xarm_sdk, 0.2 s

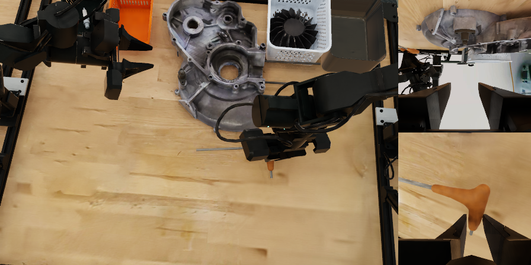R -83 -166 63, -25 21 -95, 26 -93 -27, 19. L 92 120 147, 17 -93 -34, 98 18 -1, 39. Camera -303 -18 849, 32 2 -95, 9 -100 1
right.set_servo_cartesian([-83.3, -166.3, 62.9, -163.9, 10.0, 18.6])
right.set_gripper_position(198)
left.set_servo_cartesian([92.3, 119.8, 146.6, -178.8, 70.4, 101.7])
left.set_gripper_position(416)

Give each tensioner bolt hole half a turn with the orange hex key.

right.set_servo_cartesian([-87.5, -171.7, 32.8, -166.3, 14.4, 13.3])
right.set_gripper_position(0)
left.set_gripper_position(421)
